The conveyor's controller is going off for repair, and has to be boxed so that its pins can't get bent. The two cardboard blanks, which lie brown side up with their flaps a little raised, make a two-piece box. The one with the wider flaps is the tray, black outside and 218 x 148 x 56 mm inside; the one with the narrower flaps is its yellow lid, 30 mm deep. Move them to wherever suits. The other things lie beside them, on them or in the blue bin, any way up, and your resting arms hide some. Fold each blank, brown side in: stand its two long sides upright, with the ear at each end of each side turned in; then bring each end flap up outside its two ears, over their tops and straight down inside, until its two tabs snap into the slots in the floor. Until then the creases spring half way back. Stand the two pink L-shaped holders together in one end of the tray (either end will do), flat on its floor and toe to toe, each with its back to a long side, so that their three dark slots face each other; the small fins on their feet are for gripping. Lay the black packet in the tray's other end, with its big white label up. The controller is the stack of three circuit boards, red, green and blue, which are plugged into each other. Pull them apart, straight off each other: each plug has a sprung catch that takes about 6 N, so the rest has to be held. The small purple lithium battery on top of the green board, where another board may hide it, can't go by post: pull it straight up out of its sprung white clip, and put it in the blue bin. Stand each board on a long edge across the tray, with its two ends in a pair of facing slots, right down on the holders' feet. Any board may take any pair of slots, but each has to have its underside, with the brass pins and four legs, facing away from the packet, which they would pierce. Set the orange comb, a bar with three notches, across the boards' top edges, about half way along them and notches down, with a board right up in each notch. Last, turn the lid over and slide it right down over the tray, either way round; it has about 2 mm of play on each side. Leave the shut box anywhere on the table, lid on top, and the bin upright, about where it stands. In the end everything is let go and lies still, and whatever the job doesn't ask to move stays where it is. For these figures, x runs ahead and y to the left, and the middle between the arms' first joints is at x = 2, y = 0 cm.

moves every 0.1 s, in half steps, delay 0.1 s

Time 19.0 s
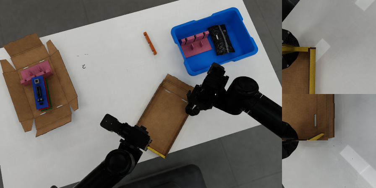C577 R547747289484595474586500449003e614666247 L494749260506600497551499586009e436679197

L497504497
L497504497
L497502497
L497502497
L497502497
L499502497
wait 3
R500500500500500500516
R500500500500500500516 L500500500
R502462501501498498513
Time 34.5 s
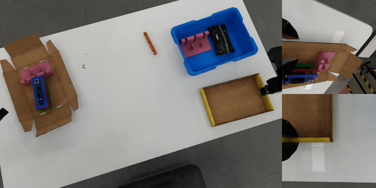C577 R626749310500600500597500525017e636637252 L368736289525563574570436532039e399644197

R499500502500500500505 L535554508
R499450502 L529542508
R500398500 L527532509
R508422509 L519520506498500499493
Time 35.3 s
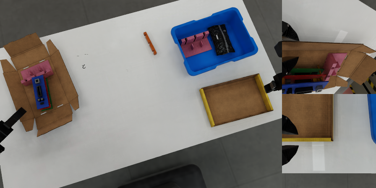C577 R626737310500600500597500525021e639630251 L376746291525564573570436532028e403650200

L500494500500498500486
L499494502501500498480
L499492502503500499486
L499494504502500501493
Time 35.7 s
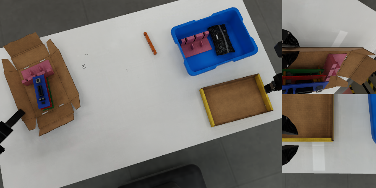C577 R626737310500600500597500525021e639630251 L377745292525563573569435532003e403649199

L497502497
L496504494
L496504494
L497504497
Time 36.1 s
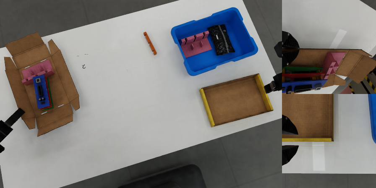C577 R626737310500600500597500525021e639630251 L377745292525563574569435532003e402649199

L497502497
L497502497
L499502497
L499502497
L499504497
R454468493504494501509 L506500494
R408436484507486504509 L515498488
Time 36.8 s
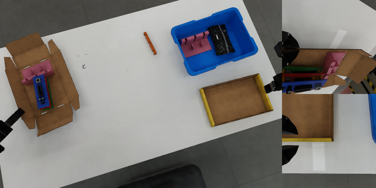C577 R624736310500600500597500525022e640629251 L377745292525563574570436532003e402649197

R381432485511480506514 L532498481498496499499
R378444480513478504510 L548498478501494498499
R369456477513478506513 L568498473501496496499
R370462477513480506509 L578498469501496496499
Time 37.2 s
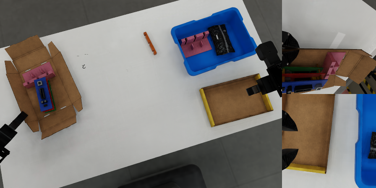C577 R601724306497600508593500538036e642624249 L381745287520564574569437535003e399646188

R362470478513480511512 L589498469501496496499
R360474478513480511508 L592498466501494496499
R360478476514482509512 L594498464501494496499
R358482475513482511508 L595500463499494496499
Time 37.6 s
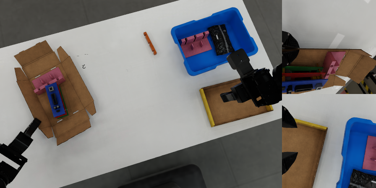C577 R571718301490598518586500551050e638632251 L398745280516564575567437539003e397642177

R358484475511482510511e448590516 L593500462499494496499
R358486475511484510507e436594521 L593500462501494496499
R357490475511486512507 L594500460501492496499
R360492476509486510500 L594500460499492496499
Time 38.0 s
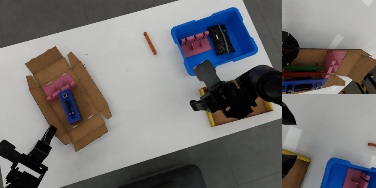C577 R543716296481595524580500560060e625649255 L414745273511564576565437543003e398641171

R358494475510486508500 L594500460499494496499
R360498478508488507500 L593500462499494496499
R418500485503494505500 L595500463500492494499e522532474
R476500496 L595500463502492494499e527538471
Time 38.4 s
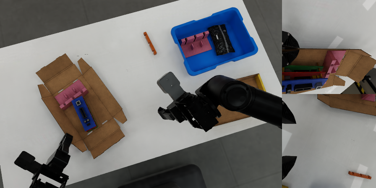C577 R518715291474593527574501567062e611659260 L430745265506564577562437547003e400644167

R504502506e507486511 L583502467501492496499
R503500505e508482513 L574502470499494496499
R503500503 L561502474499496496499
R500500500 L556502477499496496499
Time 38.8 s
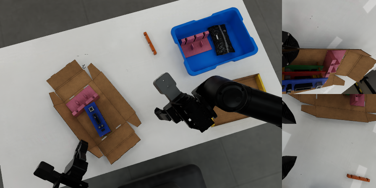C577 R519715292475593528575500567062e610659261 L443745259503563577559436550003e405650164

L541502484
L534504488
Re505486510 L519502494
Re505488510 L515502494
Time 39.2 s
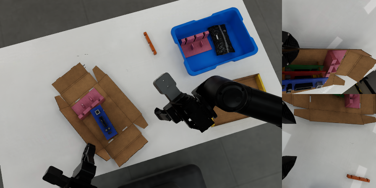C577 R518715292475593527575501566062e610659261 L448745257502563578558436550003e407653162

L510502497
L508502496
L507502498
L507502498
L507502498
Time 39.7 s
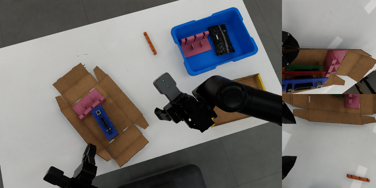C577 R519715292475593528575500567062e611657262 L448745257502563578558436550003e407653162

L507502498
L505502497
hold
hold
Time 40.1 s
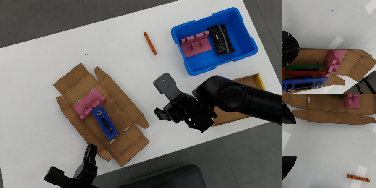C577 R519715292475593528575500566062e609659262 L449745257503563577558436550003e407653162

hold
R455500483508506503500 L501502498500498500529
R410502465515510505500 L501502498500498500529
R383510439514508509507 L497498503501500503523
R388514445516510510507 L491494508501500503509
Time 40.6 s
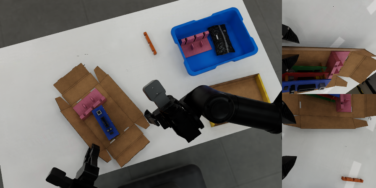C577 R504715287474589538579496561063e600665259 L450746256503564577557436551028e407652162

R390524446517510512507 L475464492502498501506
R393530447519508513500e423548453 L458436475502498501505
R398544444518504515500e433542448 L447416476500500500512
R400552447518504517500 L446408486500500500510
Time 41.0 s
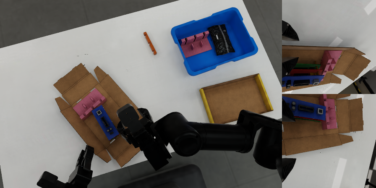C577 R485719280469580552583496556069e586675252 L444738253502564577557436551034e402644162

R412572449514504515500 L450412511512522502512
R419584453511502516500 L459426520523542501508
R459558471506500506500 L457450528527554507508
R492526485 L463468530527562509505
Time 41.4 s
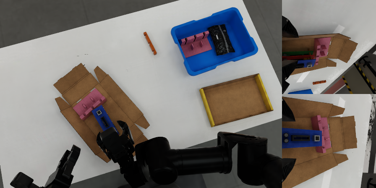C577 R467731272461569561584500554070e576680242 L436722254520555581565431531047e394624164

L462480531525566513505
L456480536524566517500
L456484536518564521500
L457486538516562527500
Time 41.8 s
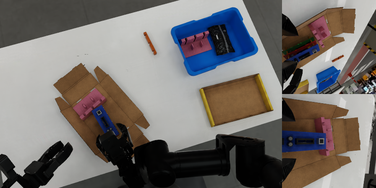C577 R467732271461569561584500554070e574681240 L432718258555545571574434485052e393620167

L458486543512560532505
L457486545507560536505
L456484548502556543506
L457482553501550547500
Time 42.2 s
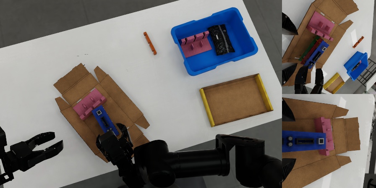C577 R467732271462569561584499554070e574681240 L424717264570561538570455444057e393627173

L461482552495544551505
L461484552492536556500
L465482554490524562500
L469486549486516565500e511532567
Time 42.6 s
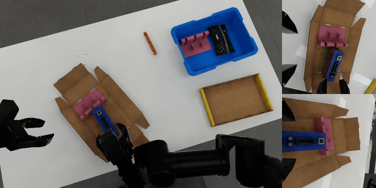C577 R467732271462569561584499554070e574681240 L414717271545588515567478429062e394633184

L471488549486504567500e517538580
L472490552488490566500
L489492532493494538500
L505494516499502510500
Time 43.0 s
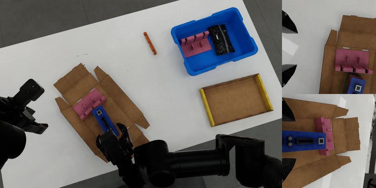C577 R467732271462569561584499554070e574681240 L409715279507600506573499431062e397638197

L494498504
L497498503
L499498504
L499498504
hold
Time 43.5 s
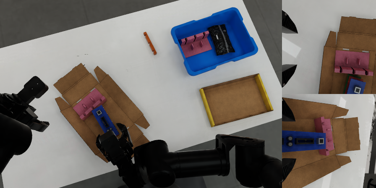C577 R467732271462569561584499554070e574681240 L408715279506600506573500432062e397638199

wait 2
R497522508
R496540513
R498542512
R497534509498500499500
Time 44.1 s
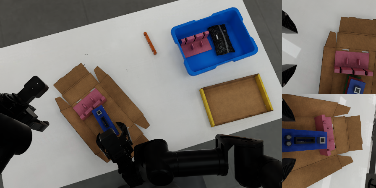C577 R466738273462569561585499553070e573681240 L408715279506600506573500431062e397638199

R496528507
R496524507
R496520507
R497512503
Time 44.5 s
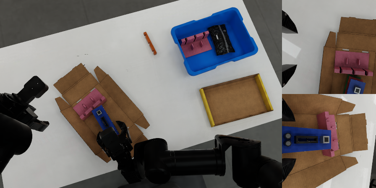C577 R466743275462570561585500553070e572681240 L408715279506600506573500431062e397638199

R497510501
R495510503
R497514503e494496513
R496512505e492496512
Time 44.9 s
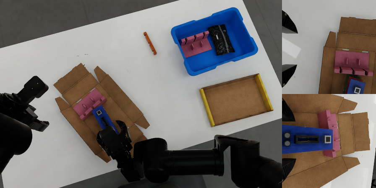C577 R465745275462570561585500553070e571681240 L408715279506600506573500431062e397638199

R497510503
R496504499
hold
hold
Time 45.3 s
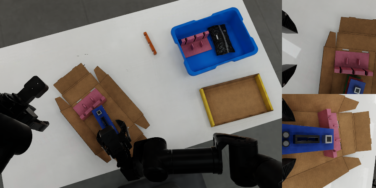C577 R465747276462570561585499553070e570681241 L408715279506600506573500431062e397638199

hold
R499500497499500502463
R498500499499500502463
R500502500500500500470
R502502501500500500487
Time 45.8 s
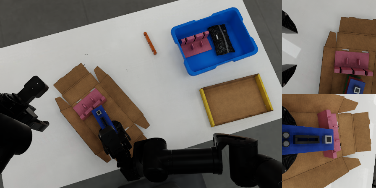C577 R465746276462570561585500553046e570681241 L408715279506600506573500431062e397638199

R502502501500500500488
R502500501500500500488
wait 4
R503472497
R504442493
R502422518501504503490
R507420542501508504490
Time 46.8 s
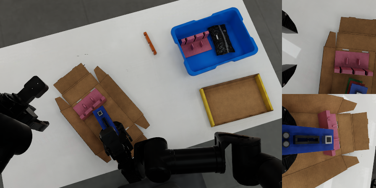C577 R466739275463571560585500553046e573680243 L408715279506600506573500431062e397638199

R524442584501516503490
R532462612501520503490
R539480627504520501490
R539492629504520501490
